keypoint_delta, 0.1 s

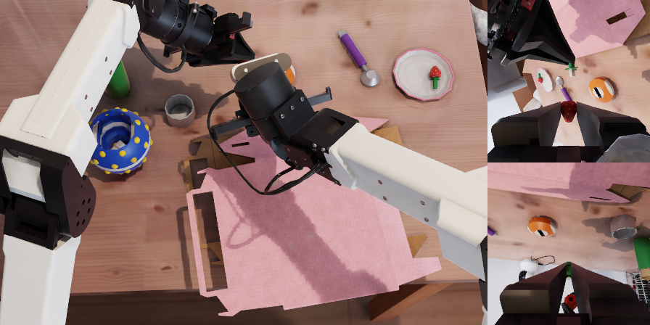R 26 753 417, -19 71 68, -95 4 -30, 6. L 2 716 468, 71 70 6, -70 68 21, 18. Camera 885, 0 92 39, 100 0 0

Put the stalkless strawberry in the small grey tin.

R500507497497507491507507494 L497499504504495503495505506
